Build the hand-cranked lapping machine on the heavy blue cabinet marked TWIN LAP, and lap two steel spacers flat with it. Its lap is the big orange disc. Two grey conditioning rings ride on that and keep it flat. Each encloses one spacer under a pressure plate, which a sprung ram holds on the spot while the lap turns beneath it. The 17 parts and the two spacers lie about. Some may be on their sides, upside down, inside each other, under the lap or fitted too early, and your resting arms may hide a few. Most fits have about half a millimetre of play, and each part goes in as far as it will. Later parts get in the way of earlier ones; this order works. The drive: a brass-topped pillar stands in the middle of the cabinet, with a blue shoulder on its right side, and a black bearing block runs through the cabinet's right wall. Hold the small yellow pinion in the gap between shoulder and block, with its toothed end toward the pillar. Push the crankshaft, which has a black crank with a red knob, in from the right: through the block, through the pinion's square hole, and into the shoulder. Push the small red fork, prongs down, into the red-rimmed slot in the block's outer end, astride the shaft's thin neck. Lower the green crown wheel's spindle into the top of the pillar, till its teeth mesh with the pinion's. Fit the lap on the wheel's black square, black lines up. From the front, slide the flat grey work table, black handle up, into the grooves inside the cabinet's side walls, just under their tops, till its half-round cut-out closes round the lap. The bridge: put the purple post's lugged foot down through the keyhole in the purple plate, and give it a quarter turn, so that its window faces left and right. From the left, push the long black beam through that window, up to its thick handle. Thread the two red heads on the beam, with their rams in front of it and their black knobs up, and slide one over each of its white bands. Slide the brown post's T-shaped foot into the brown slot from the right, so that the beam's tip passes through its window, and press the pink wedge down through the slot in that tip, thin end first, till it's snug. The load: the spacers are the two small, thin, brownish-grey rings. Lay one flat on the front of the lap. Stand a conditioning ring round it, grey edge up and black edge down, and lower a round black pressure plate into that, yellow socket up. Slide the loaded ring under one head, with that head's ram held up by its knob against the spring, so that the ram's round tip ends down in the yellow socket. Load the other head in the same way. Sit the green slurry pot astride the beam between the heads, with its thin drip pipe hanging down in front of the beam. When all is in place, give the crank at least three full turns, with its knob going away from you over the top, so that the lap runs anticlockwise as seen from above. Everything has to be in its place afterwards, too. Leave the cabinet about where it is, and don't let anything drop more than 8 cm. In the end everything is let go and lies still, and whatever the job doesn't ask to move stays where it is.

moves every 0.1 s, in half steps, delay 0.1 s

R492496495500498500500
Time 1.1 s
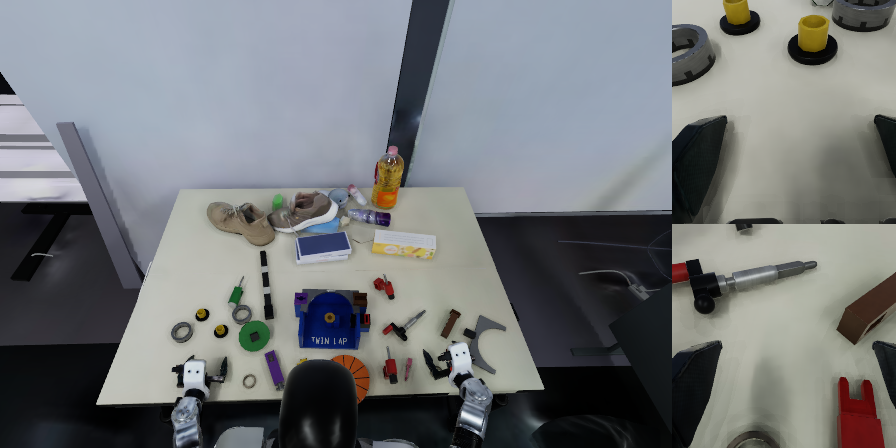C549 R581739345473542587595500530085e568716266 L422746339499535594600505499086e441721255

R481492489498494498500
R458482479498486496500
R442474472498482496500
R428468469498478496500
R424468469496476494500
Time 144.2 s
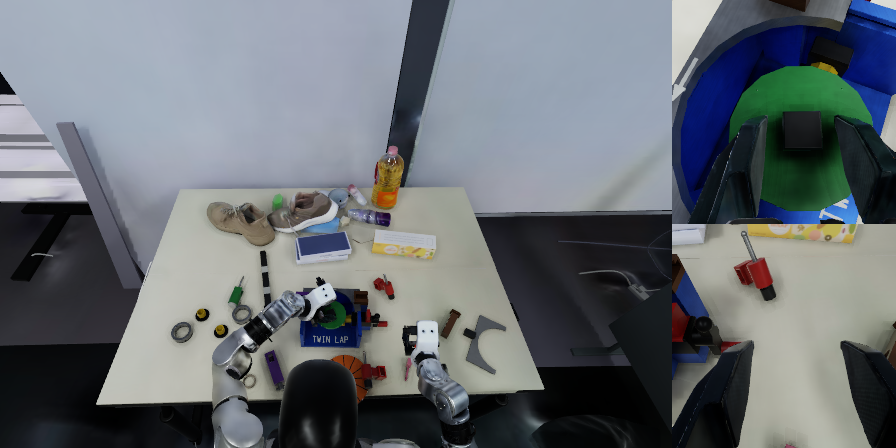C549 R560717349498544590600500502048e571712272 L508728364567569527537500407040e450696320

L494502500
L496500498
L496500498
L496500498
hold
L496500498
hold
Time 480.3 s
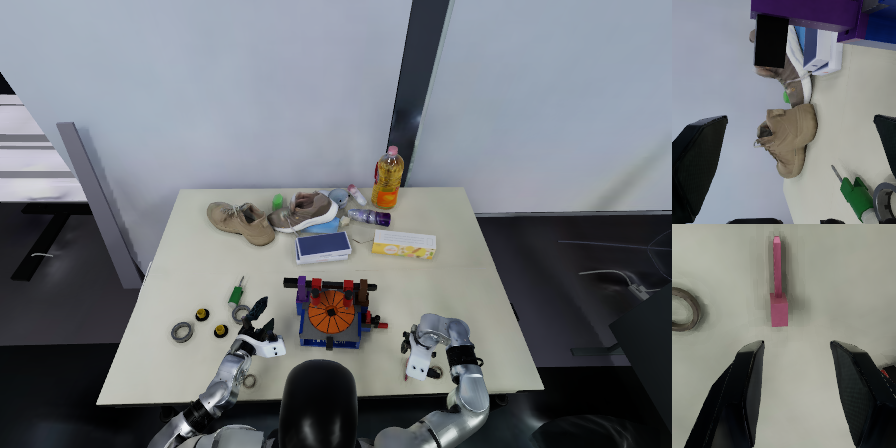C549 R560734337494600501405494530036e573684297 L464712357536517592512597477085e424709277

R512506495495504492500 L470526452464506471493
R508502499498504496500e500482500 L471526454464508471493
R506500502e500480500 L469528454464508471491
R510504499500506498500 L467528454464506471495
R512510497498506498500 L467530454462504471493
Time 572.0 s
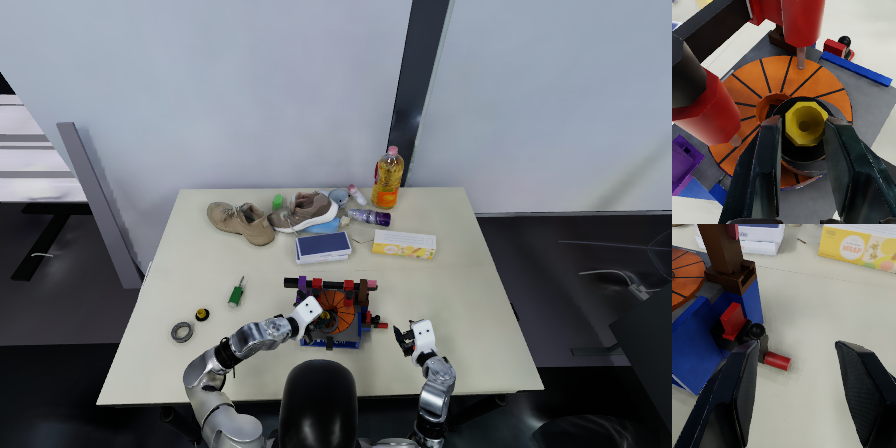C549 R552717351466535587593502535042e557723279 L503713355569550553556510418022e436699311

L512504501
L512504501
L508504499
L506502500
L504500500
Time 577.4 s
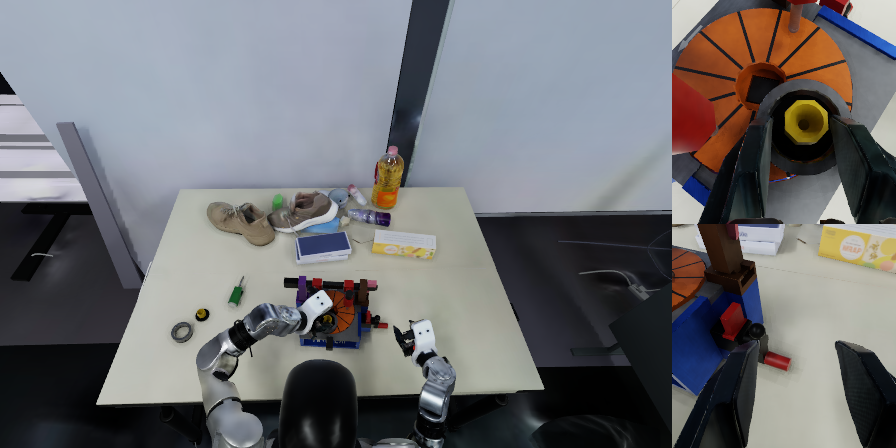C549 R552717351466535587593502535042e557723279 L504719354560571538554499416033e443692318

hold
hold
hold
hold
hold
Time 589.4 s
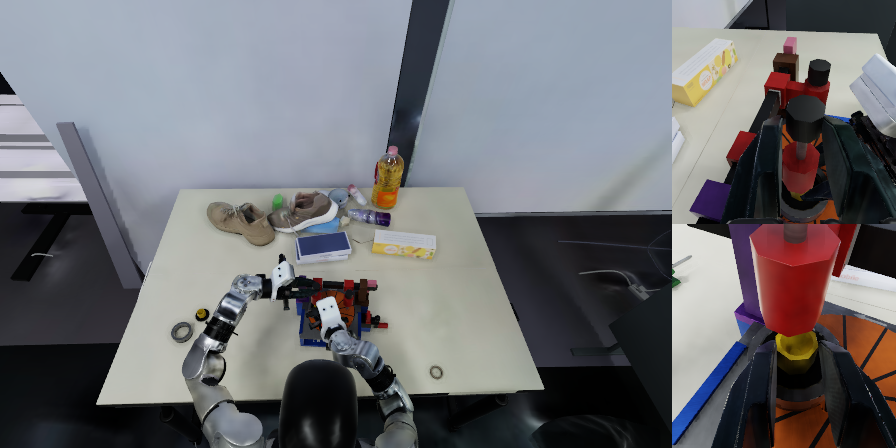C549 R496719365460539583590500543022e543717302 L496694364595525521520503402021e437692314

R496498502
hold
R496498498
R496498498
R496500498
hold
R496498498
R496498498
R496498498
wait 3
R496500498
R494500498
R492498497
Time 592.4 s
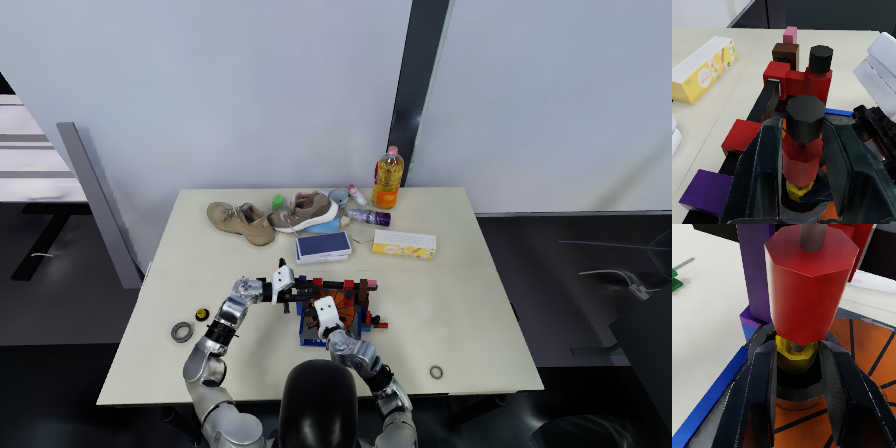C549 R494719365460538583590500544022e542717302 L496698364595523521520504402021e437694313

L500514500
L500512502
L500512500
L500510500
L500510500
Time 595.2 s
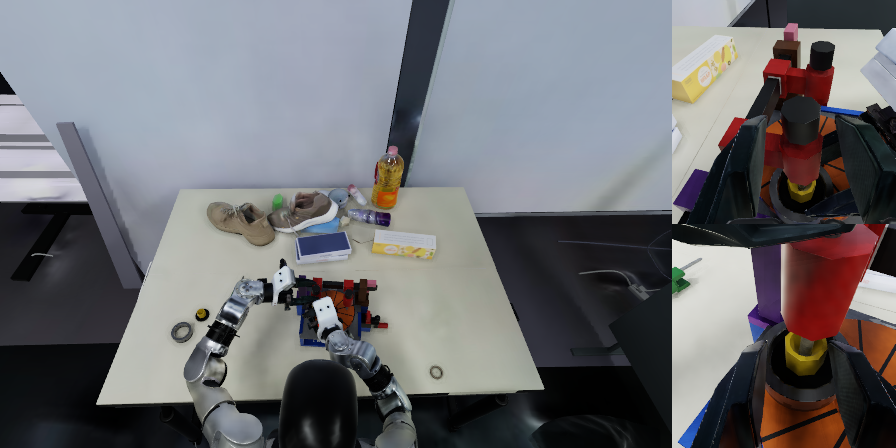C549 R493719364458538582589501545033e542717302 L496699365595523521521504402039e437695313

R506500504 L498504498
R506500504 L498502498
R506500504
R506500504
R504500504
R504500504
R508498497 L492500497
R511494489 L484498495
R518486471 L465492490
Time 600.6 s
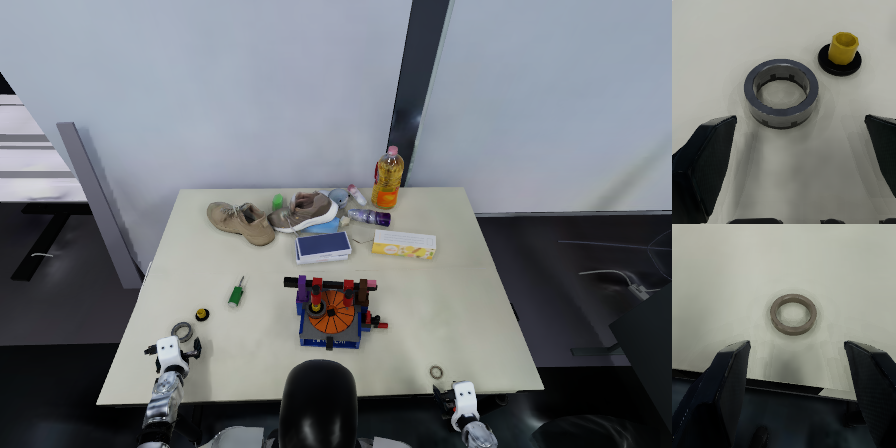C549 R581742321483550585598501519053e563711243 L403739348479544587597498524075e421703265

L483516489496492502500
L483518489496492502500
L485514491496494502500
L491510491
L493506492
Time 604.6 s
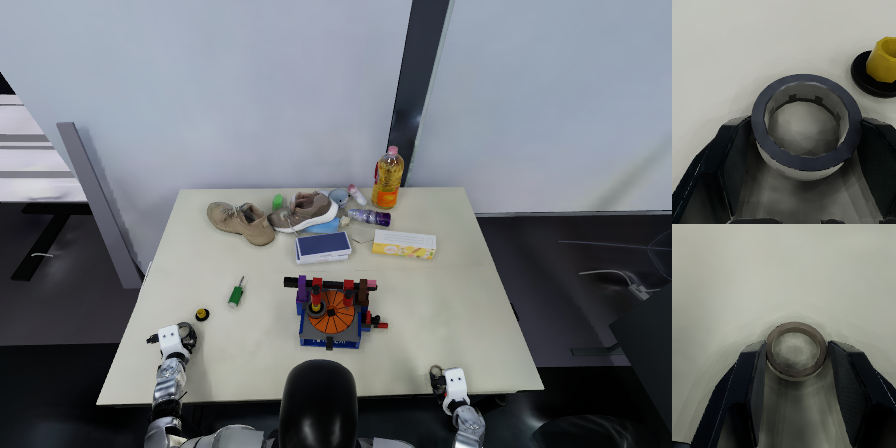C549 R579747330483549586598499520034e564715251 L398745357475546585596499529056e423708277

R498454502 L498454498
R498448504 L498454498
R500456504 L500464498
R500466504 L498474498
R500478504 L498486498
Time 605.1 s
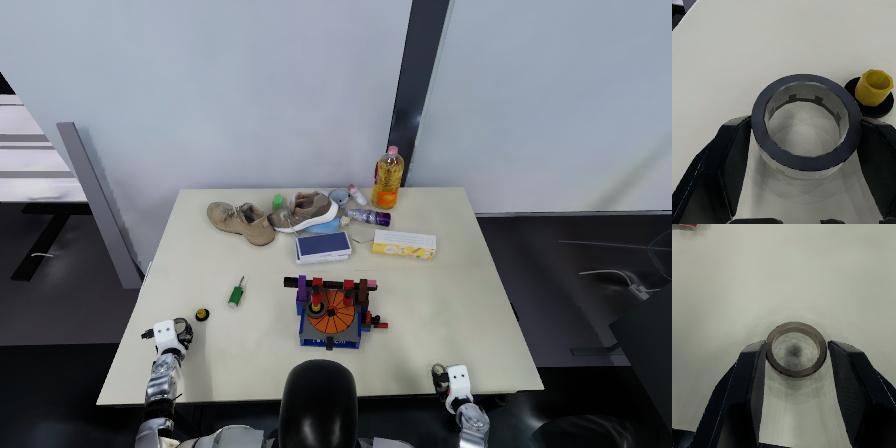C549 R579740330483550585598500520034e566712250 L397738357475546585596500528056e421704276

R502486502 L496490496
R502490502 L496496496
R502492504 L496496496
R500492504 L496496496
R500492504 L496496496
R500490504 L496496496
R500492504 L498496496
R500492504 L496496496
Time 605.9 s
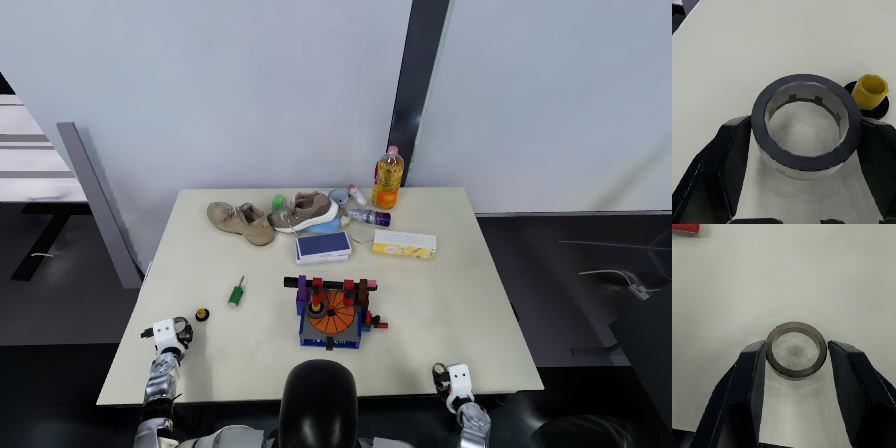C549 R579739330483550585598500519034e566712250 L397737357475546585596499528056e420703276

R500492504 L498496498
R500490504
R500492504 L498498498
R500492504
R500492504
R500492502 L498498498
R500492502 L498498498
R500492504
R502494504
R502494502
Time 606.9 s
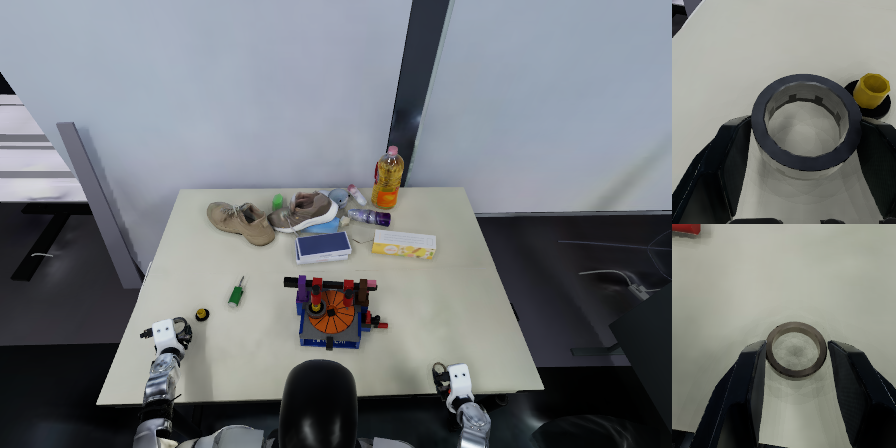C549 R579739330483550585598500520034e566712250 L397736357475546585596500528056e420703275

R502494502
R500492504
R500494502
R500494502
R490488507504496500490 L508496499
R481482511504494500490 L518492499500504500490
R457470521502486500490 L540484499500508500490
R438462529502480500490 L554478498498512500490
R445470522502482500490 L546480501500510500490
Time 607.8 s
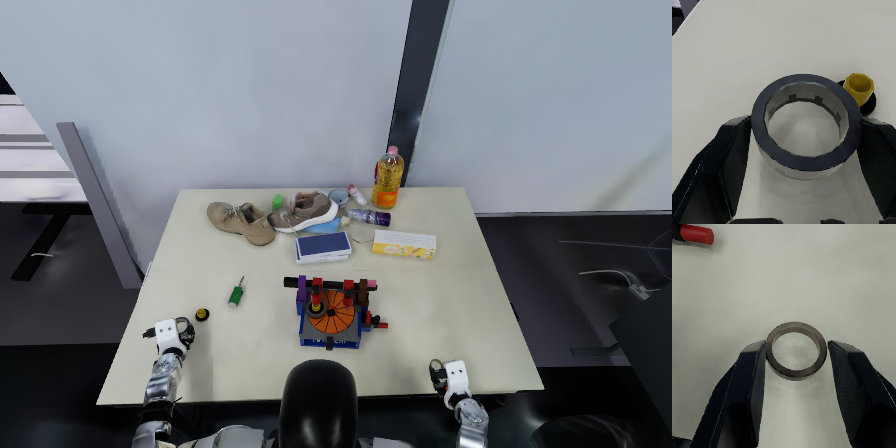C549 R575736332479549585597499524034e567711251 L401735356476546586597501526056e420702274

R445472520500482502490 L548478501500510500490
R440466524500480502490 L554478498500510498490
R428458529500476502490 L566476497500514498490
R424464528500476502490 L568474497500514498490
R424466528498476502490 L566474497500514500490
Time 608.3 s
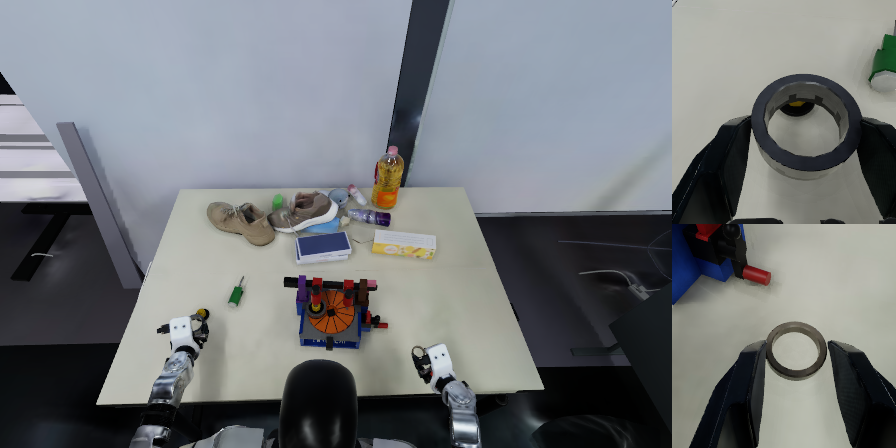C549 R562728338467549581592499539034e571710258 L412729356484546587598501518056e419700272

R424470528498476502490 L566476497500514500490
R424474526498474502490 L564480497500514498490
R424478526498474502490 L562482496500514498490
R424480526496474502490 L562482496500512498490
R422484526496476502490 L562482496500512500490
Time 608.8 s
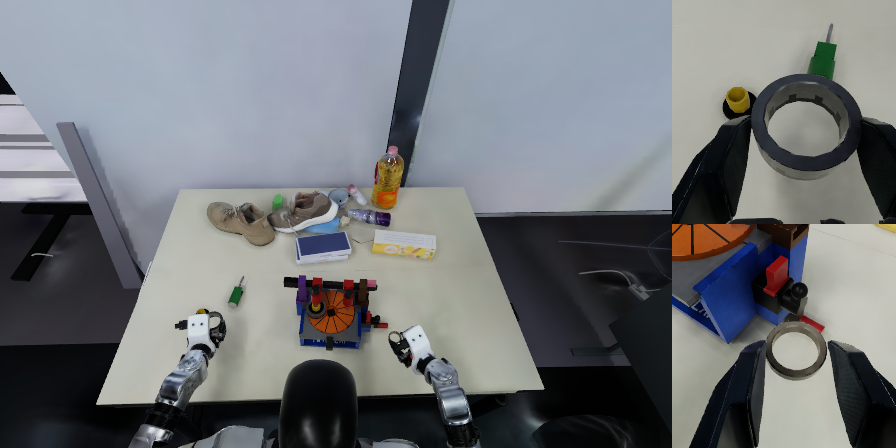C549 R546721344452548573583499556034e573709270 L426724355494546589600500507056e419698272

R422490526496476502490 L564484497500514500490
R428492525496478502490 L560490496498514500490
R425496521496482500490 L566492495498514498490
R421496520498486500490 L570490493498514498490
R435500513496490500490 L560494494498512498490
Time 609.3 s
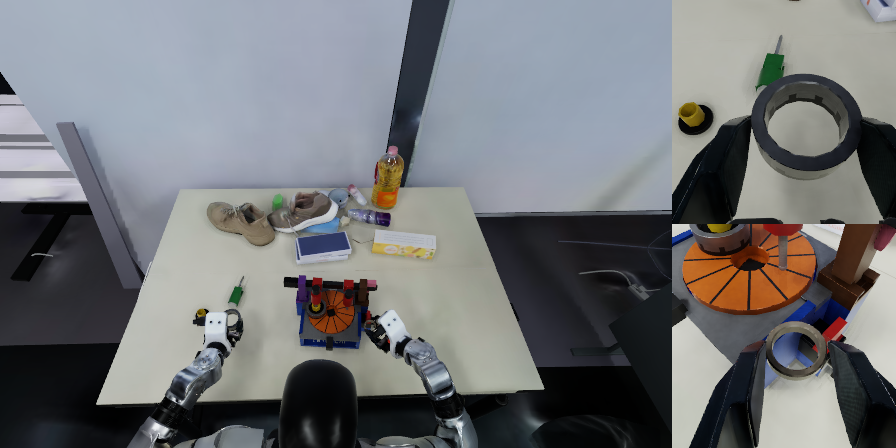C549 R529718350440549564573500569034e571708284 L440720355502545589600500497056e418698274

R441502510498494500490 L552498494498512500490
R447502510 L546498495498510500490
R448500508 L540498495498508500490
R458498507 L530502496496506500490
R463498509 L520504497
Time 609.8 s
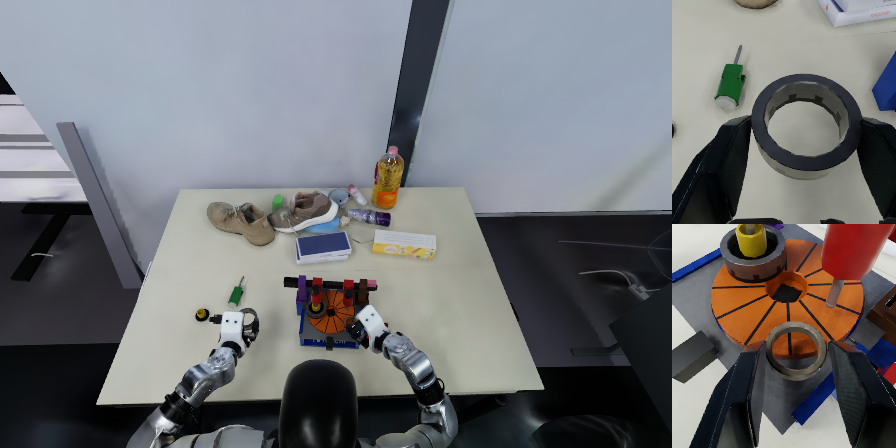C549 R517719352439550561571501571034e564711293 L450717355509544589599500490056e419698278

R465496509 L516504497498504500490
R472496506 L514504497
R478494508 L508502499
R478494508e497492512 L504502502
R476494508e499490512 L502504502
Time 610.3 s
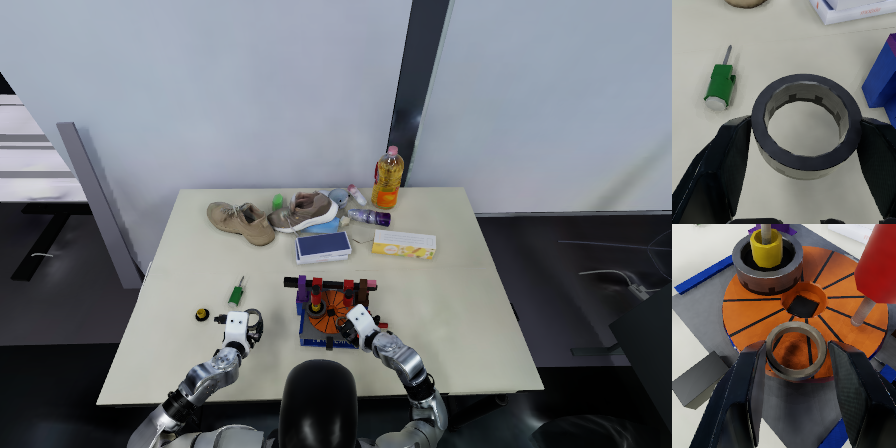C549 R512720353439551561571500571034e561712296 L453717354511545589599501488056e419698280

R476494506 L502504502
R478490506 L502504500
R480490507
R484488505
R488490505
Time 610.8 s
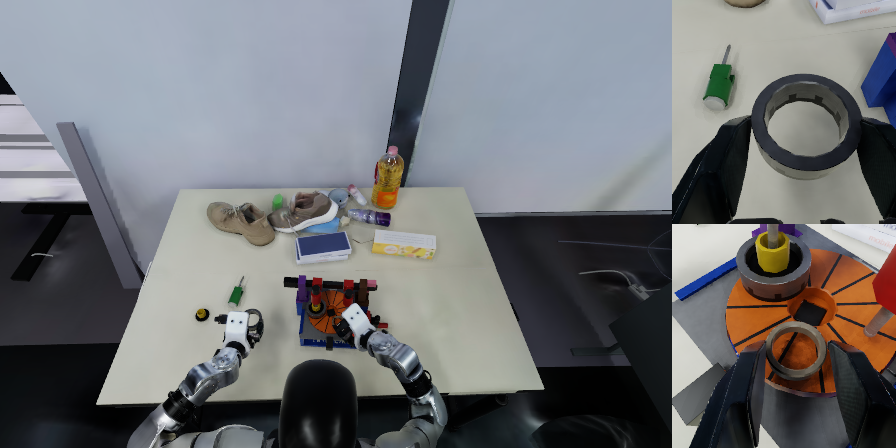C549 R510720354439551561571500571034e560712297 L453717354511545589599501488056e419698280

R492488505
R490488505
R492488505
R492488505
R492488505
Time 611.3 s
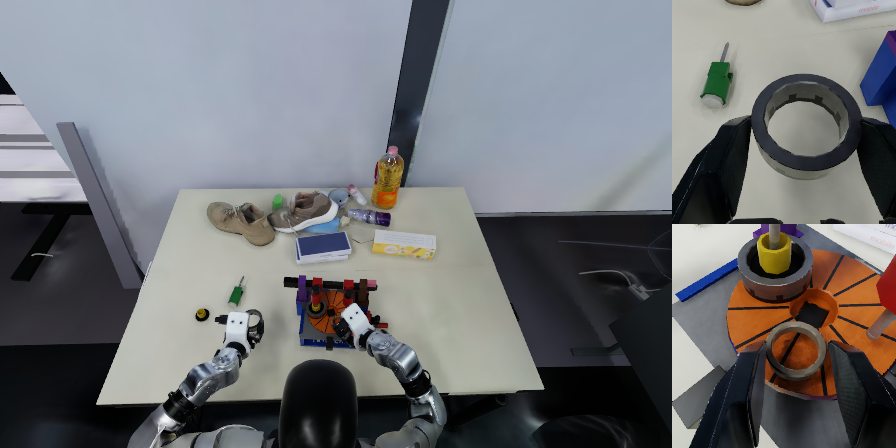C549 R509721354439551561571500571034e560712297 L453718354511545588599500487056e419699280

R492488505
R492488505
R494490502
R496494502
R496496502
R496496502
R496496500
R496494500
R498494500
R498496500
R498494500
R498494502
R498494500
R498498500
R500500500
R500504500504500500490
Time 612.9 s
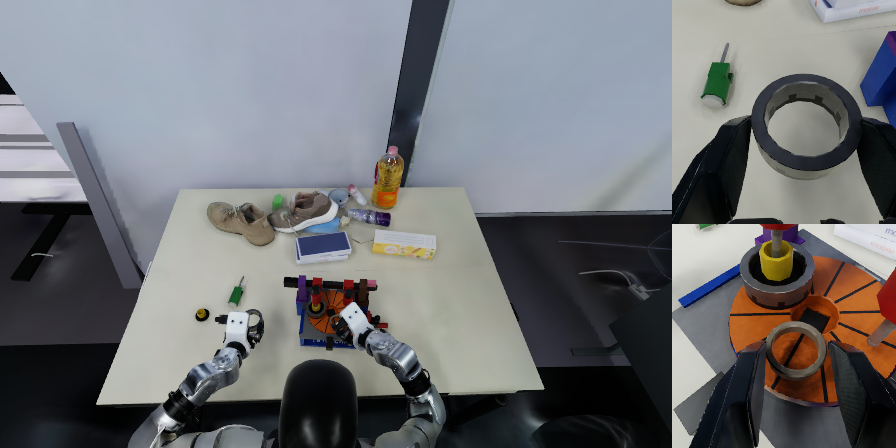C549 R509720354438550561570500571034e560711298 L453718354511545588599500487056e419699280

R502506500
R500504502
R500502502
R500506500
R500508500
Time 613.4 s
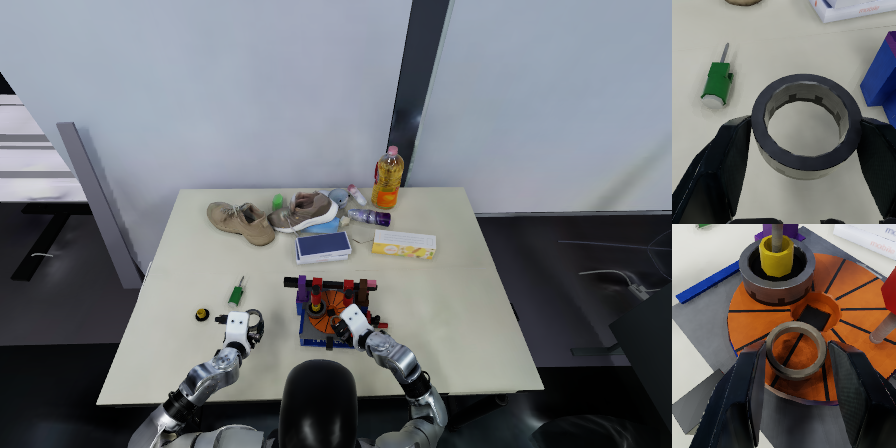C549 R509721354438550561570499571034e560712297 L453718354511545588599500487056e419699280

R500508502
R500508502
R500508502
R502506502
hold
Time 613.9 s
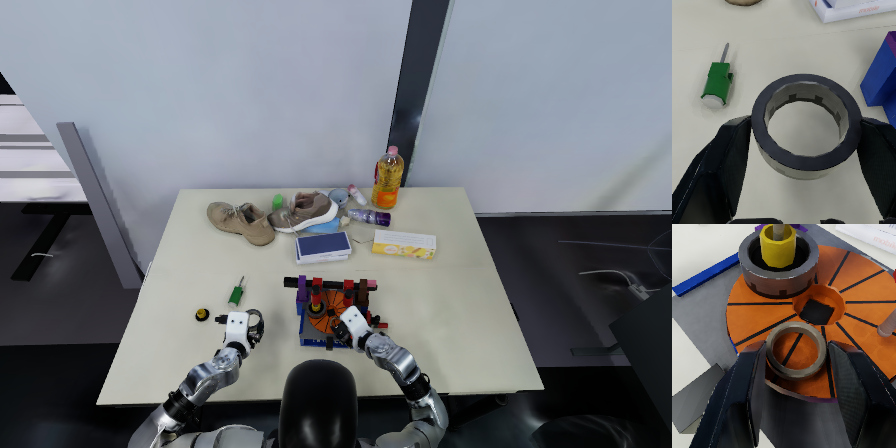C549 R508723354438549561570499571034e561713296 L453718354511545588599500487056e419699280

hold
hold
hold
R500500502502500498514
R500500500500500498511
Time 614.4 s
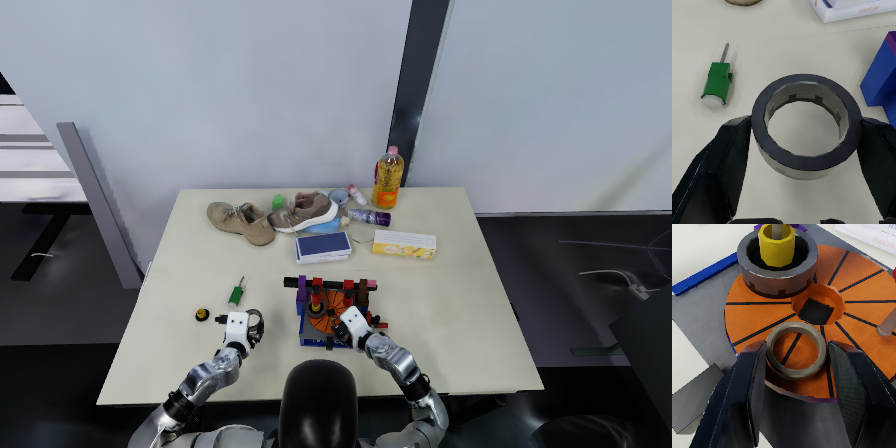C549 R509723354438549561570499571034e561713295 L453718354511545588599500487056e419699280

R500500500500500498509
hold
hold
R498496500
R498496500
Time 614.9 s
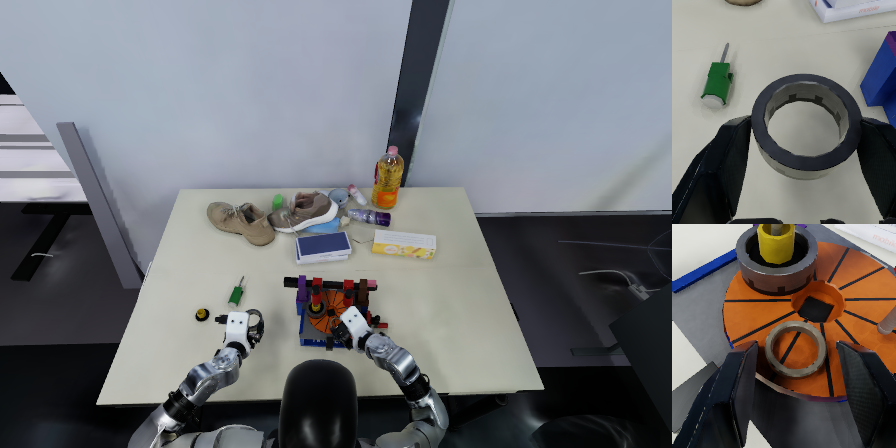C549 R509723354439550561570499571043e561713295 L453718354511545588599500487056e419699280

hold
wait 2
R504494496
R509490489
R520480476
R531476464
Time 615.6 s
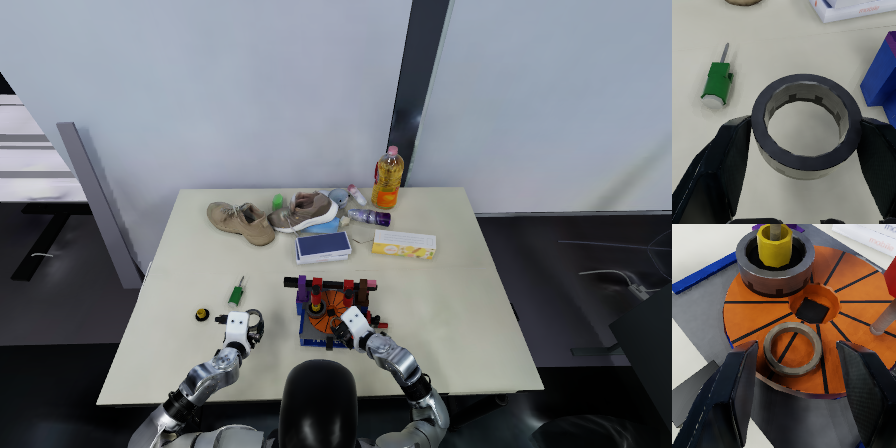C549 R510722353439550562570497571043e561712295 L453718354511545588599500487056e419699280

R533476464 L510498499500502500490
R528476468 L520498499
R516478477500498502500 L542496493498508498490
R509480481498496502500e522478492 L559498488496512498490
R507470485498490500500e528462500 L575500483494514498490
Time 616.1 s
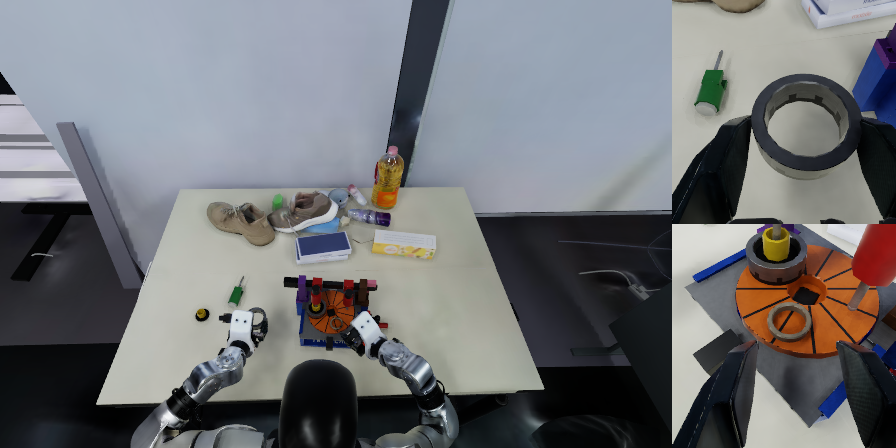C549 R516716347439549562570497571043e566710292 L457716355513544589599501486056e420700283

R505458488498484502500 L585504478494514498490
R499464490498486504500 L567508479494512500490
R506456496498484502500 L567512479492514501490
R510444501498476502500 L571508481494514502490
R514452503498480500500e522442504 L567506481494514500490
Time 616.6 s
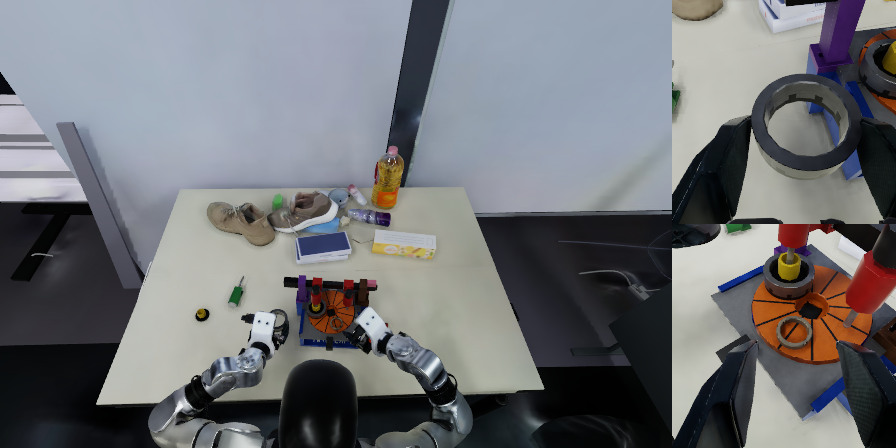C549 R517707345432549555561497579043e570702293 L472714353521544587597500477056e424703292

R519458519498478500500e516444505 L567510481494514502490
R518458529496470500500 L571508483494514502490
R520468533498480500500 L559508486494512500490
R523486542498480500500 L555512488494510502490
R524490550498474500500 L562512492494512504490
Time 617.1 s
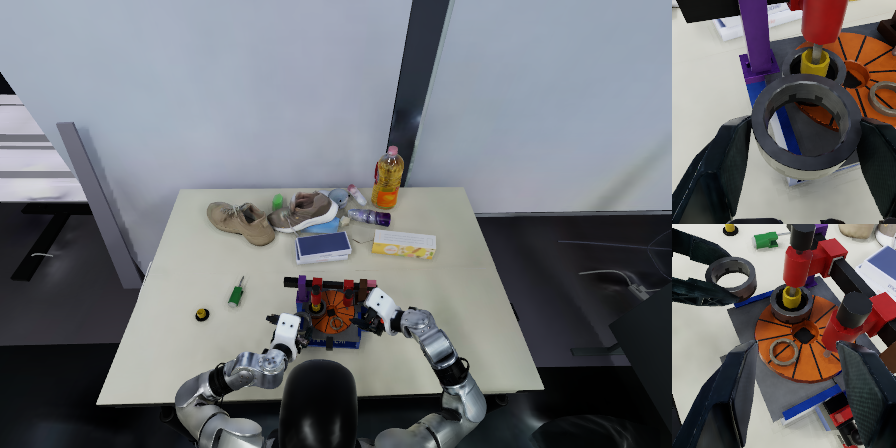C549 R519697349422549539544497590043e572689297 L487714350529545585595499468056e433707303

R527492564500476498500 L580508492496516502490
R526510560498480496500 L572512497494512504490
R523516538498492496500 L544512497496508504490
R518514527500496498500 L536510503
R513508517 L534510506500504502490
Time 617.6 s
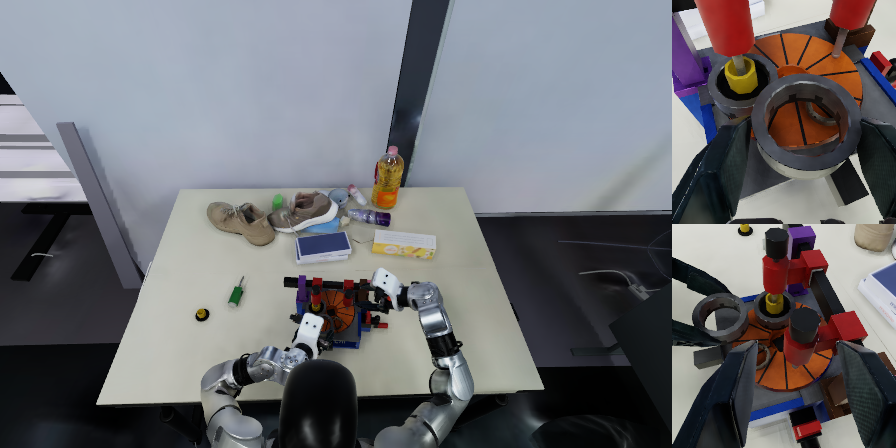C549 R522696359417549527530498595043e567686304 L500714349536547581592498460056e442708310

R507502516502498500500 L537506507
R507500510 L529508510
R504498506 L525508510
R504496504 L523506510
R502496502 L519504509
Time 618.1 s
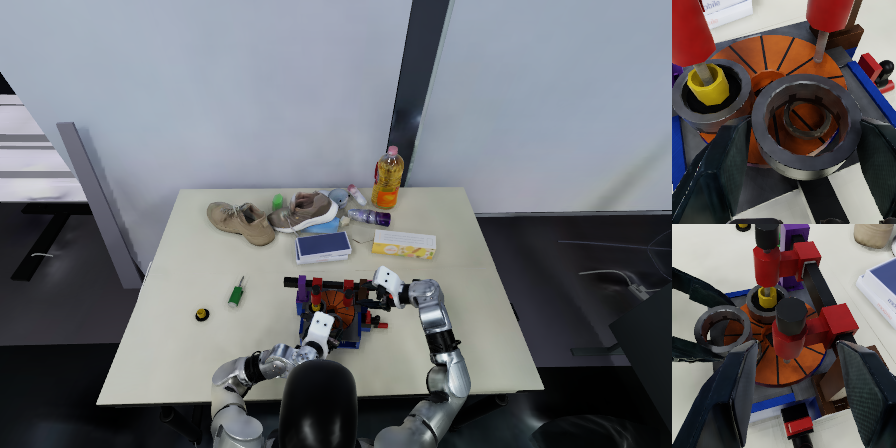C549 R523697362417549526528498596044e566686306 L507717351536547580591499459056e448710312

R502496502 L517502507
R502496502 L517504509
R502496502 L515504509
R502496502 L513502507
R502496502e504486498 L508500505
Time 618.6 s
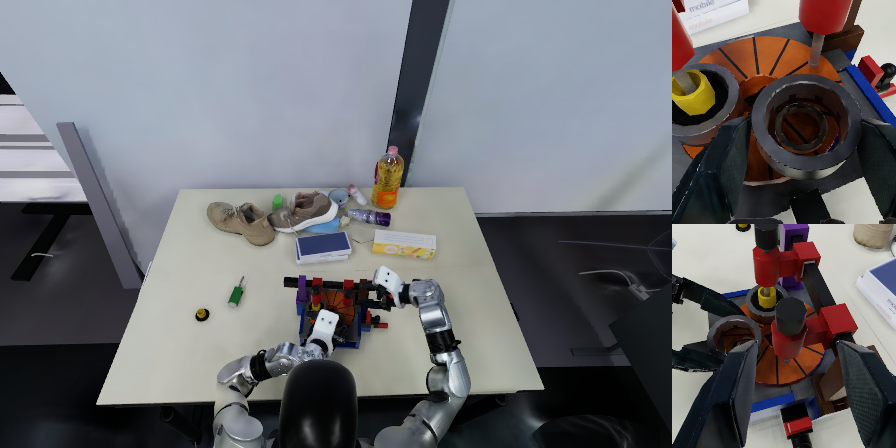C549 R523697362417549526528498596044e566686306 L509719353536548580591499460056e450710313

R502496502e504486498 L508498503
R500494500 L508496501
L508494499
R500494500 L508494497
R500494500 L506494498
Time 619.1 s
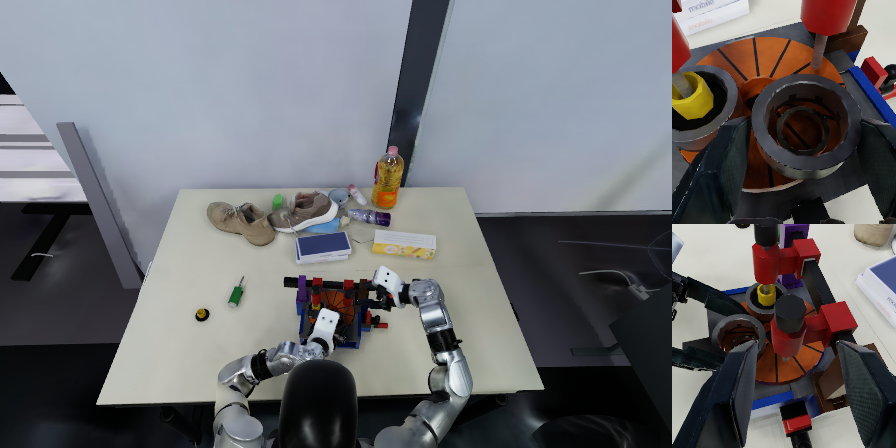C549 R523698362417550526528497596044e567684305 L509719354536548580592500460056e451710313

R500494500 L506494498
R500494500 L506494498
R502494500 L506494498
R502494500 L506494498
R502494500 L506496498
R500494500 L506498498
R500494500 L504498498
R500496500 L502498498
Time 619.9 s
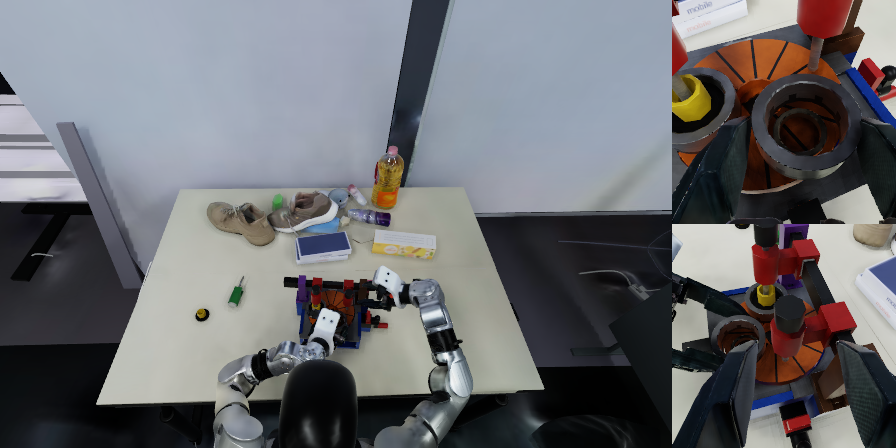C549 R523697362417550526528497596044e567684305 L510719354536547580591500459056e451710313

R500496500
R500496500
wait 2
L500500502
L498502504504500498490
L498504506504500496490
L495506508506498494490
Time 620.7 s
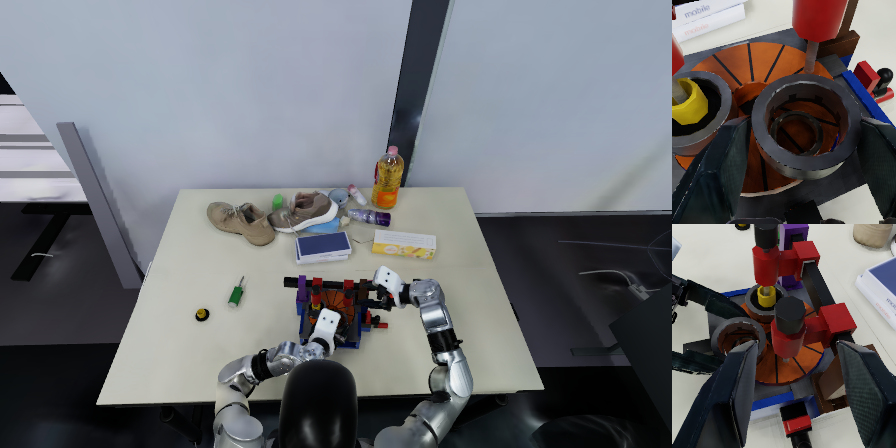C549 R523697362417549526528497596044e567684305 L510719354537546581591499459056e451710313

L498506504
L498506502
L500508500
L500514500
L500518500
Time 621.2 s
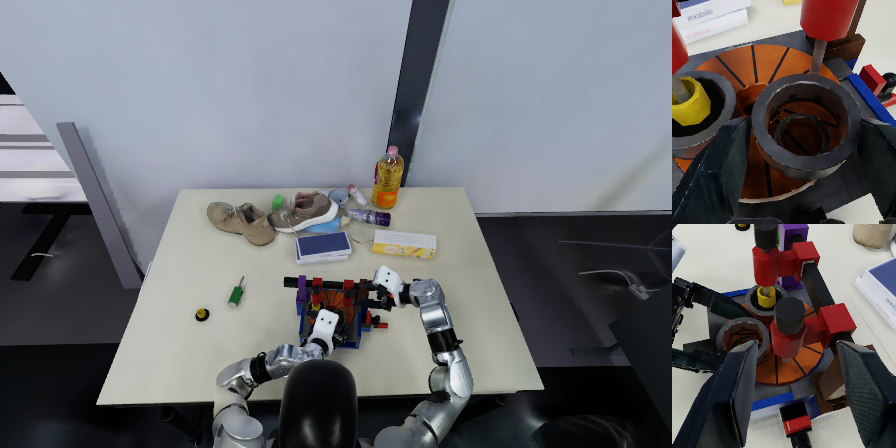C549 R523697362417549526528497596044e567684305 L510720355538543582591498459056e450711312

L498518500
L498516500
L498514500
L498510500
L498508500
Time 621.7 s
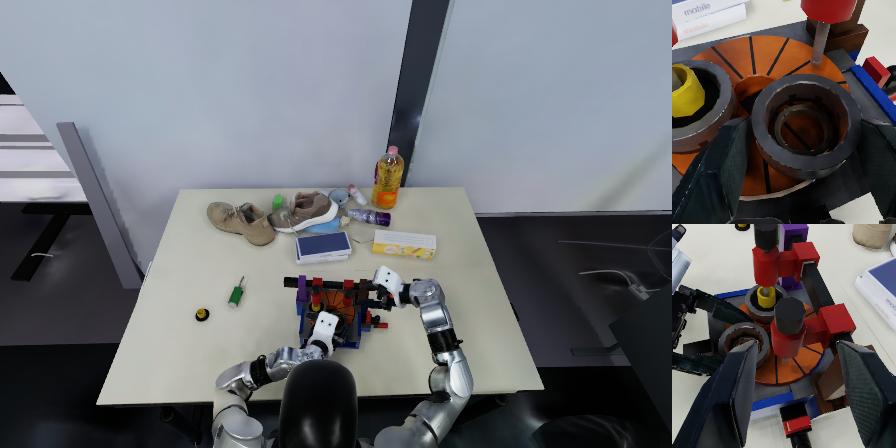C549 R523697362417549526528497596044e567684305 L510722355538543582591498459056e449713310

L498506500
L498506500
L498506500
L498506500
L500504500
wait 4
L500502500498500502514
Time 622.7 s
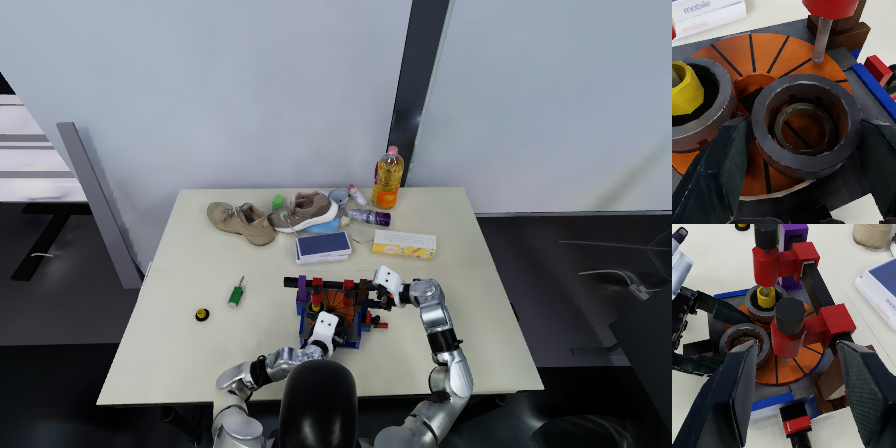C549 R523697362417549526528497596044e567684305 L510722355538543582591497459056e449713310

L500502500498500502513
L500502498498502502511
hold
hold
hold
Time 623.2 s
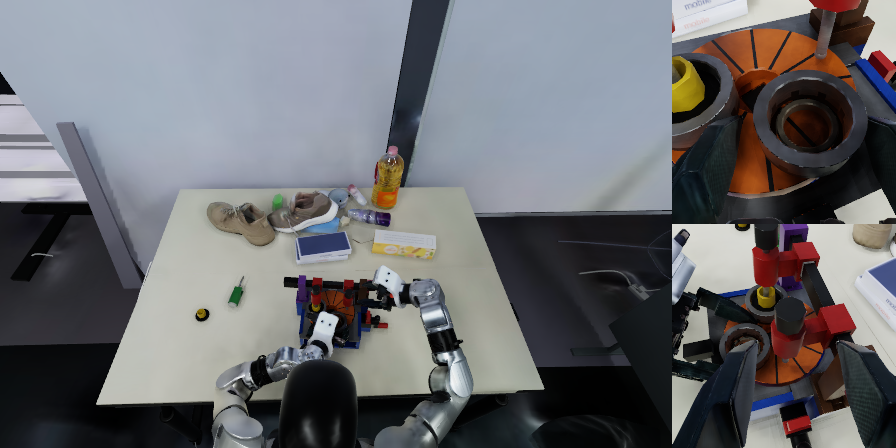C549 R523697362417549526528497596044e567684305 L509723355537544582591498459067e450713310

hold
hold
hold
hold
L498496494
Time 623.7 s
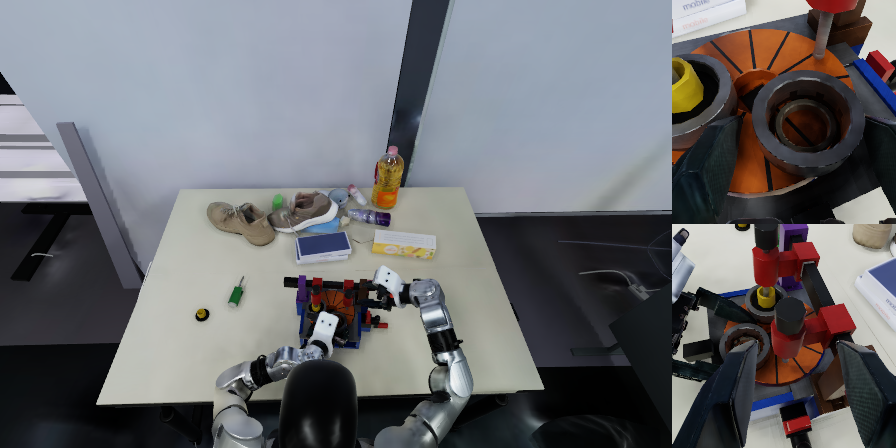C549 R523697362417549526528497596044e567684305 L510723355538544581591498459067e449713310

L493492488
L486484471
L479480455
L480480451
L483484457
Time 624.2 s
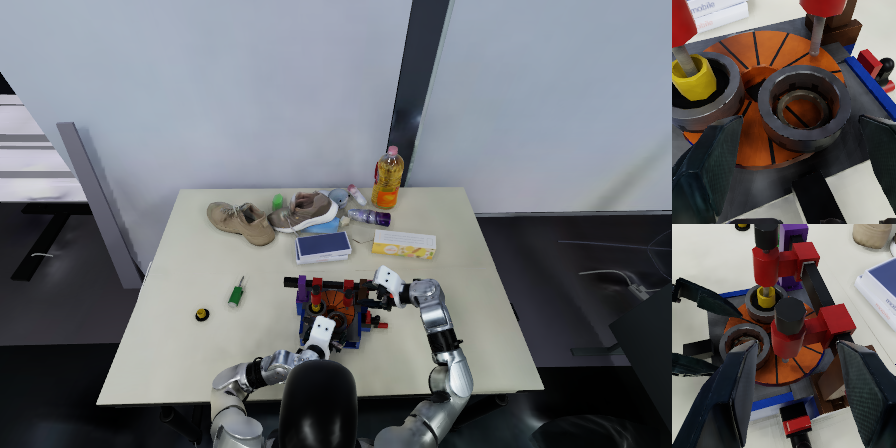C549 R523697362417549526528497596044e567684305 L507719350538543582591499459067e447712310

L482490477498498500500
L479494491498496500500
L466490502498492500500
L454486505500490500500
L436482509500486500500
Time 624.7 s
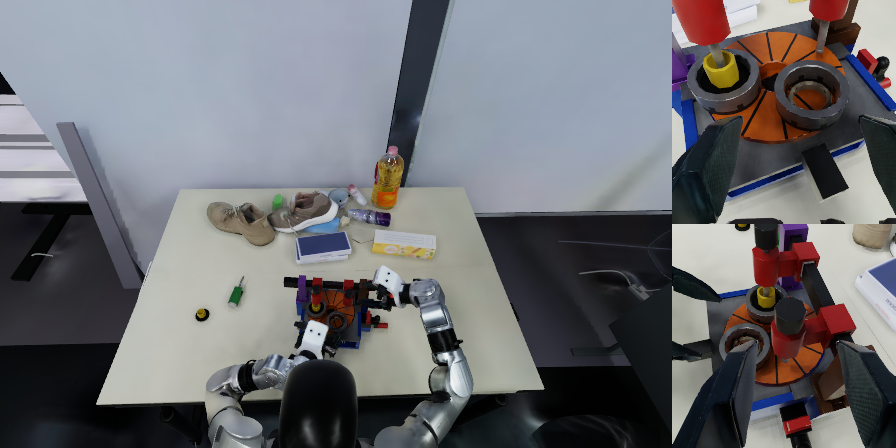C549 R523697362417549526528497596044e567684305 L502715347536543583592499461068e444711309

L429482511500484498500
L442486508498486498500
L441492510498486498500
L433496511498486498500
L423498514500482500500e443470456
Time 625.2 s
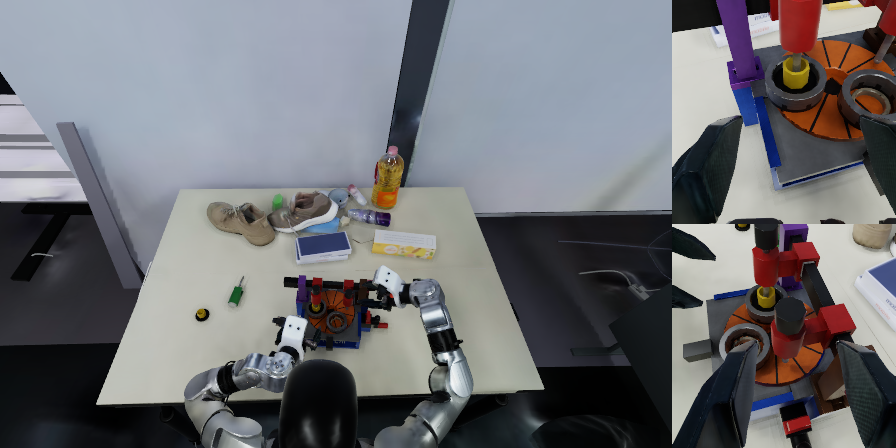C549 R523697362417549526528497596044e567684305 L488712349527542587596500470068e434707304

L425500513502482498494e448472450
L423506516502482498494
L421508518504482498500
L415504522506480500495
L412508524506480500500
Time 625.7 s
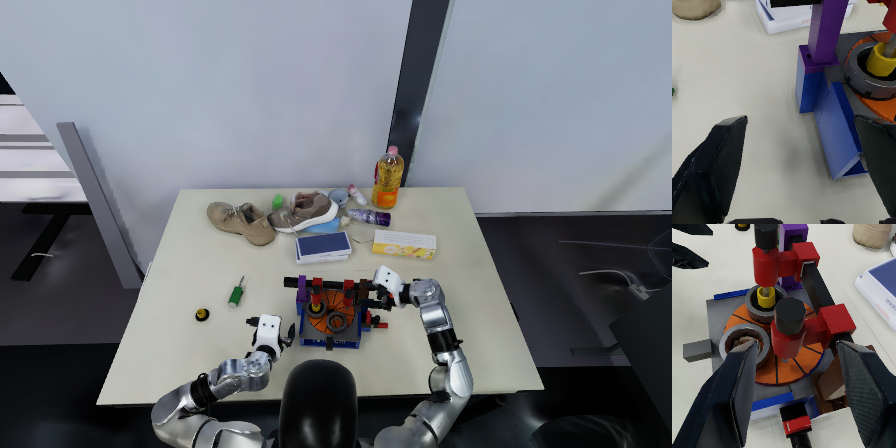C549 R523697362417549526528497596044e567684305 L472714351517543589598499482061e424701293

L412508524506480500500
L412508524508480499500
L409508523508478501500
L407508523508478503500
L407510523506480504492
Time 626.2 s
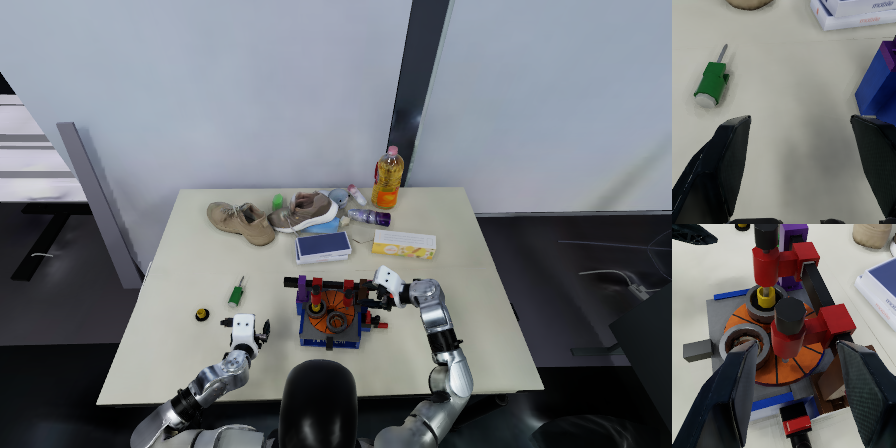C549 R523697362417549526528497596044e567684305 L454718355505542591600498495058e419699281

L405514521506480504492
L407516519504480504495
L407522519504478506500
L409528517502480504500
L409534513502480504500
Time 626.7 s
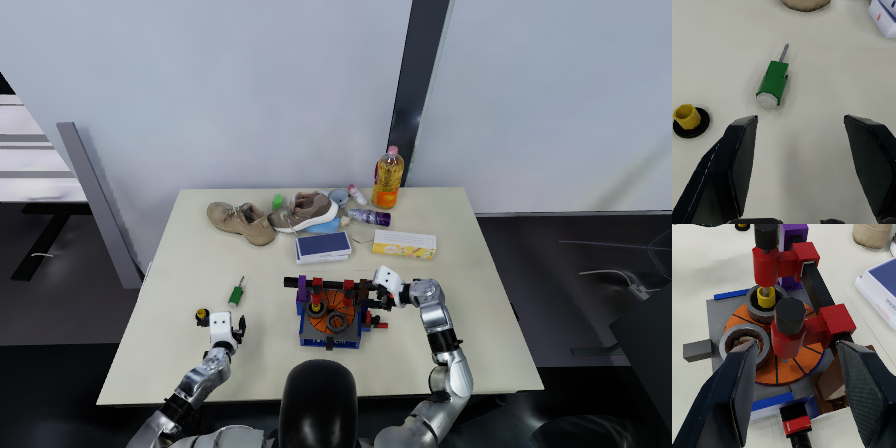C549 R523697362417549526528497596044e567684305 L437722359494540592600498508050e419699276

L413542510500480504500
L415546510502482506500
L424548507500484506500
L442536502500488506500
L454530501498490504500
